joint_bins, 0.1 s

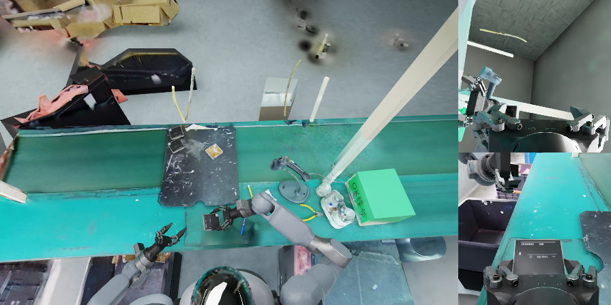R joints -30 50 -20 102 20 -23 -55, 362 55 92, -8 82 -57, 100 7 -3, 80. L joints 90 -20 -7 -104 -129 32 64, 326 190 228, 55 -76 35, 3 43 90, 102. Camera 67 -23 1329, 48 -3 -88, -8 -100 -1

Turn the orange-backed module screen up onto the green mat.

132 130 122 130 120 118 130 167 118 130 138 132 130 129 135 254
